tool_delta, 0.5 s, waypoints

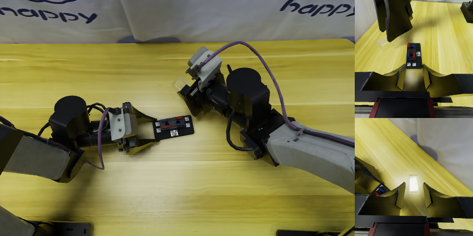R 22 579 220, -69 39 61, 66 -1 75, 54. L -65 612 115, 96 24 16, 16 0 -99, 50. Camera 629, -1 97 23, 100 1 0

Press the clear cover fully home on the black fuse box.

R509502508502504499501 L498497499504498499485
